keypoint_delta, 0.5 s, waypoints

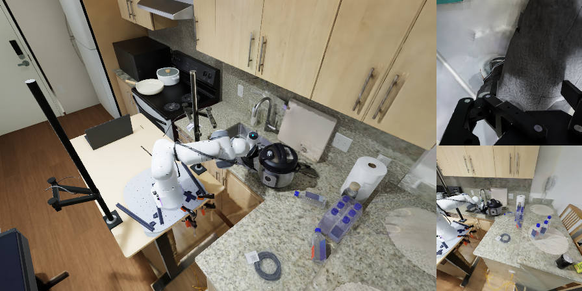R 255 1271 1348, 5 91 42, -94 19 -29, 88. Camera 1353, 0 66 75, 100 0 0

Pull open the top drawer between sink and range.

R500496500500500500500500500
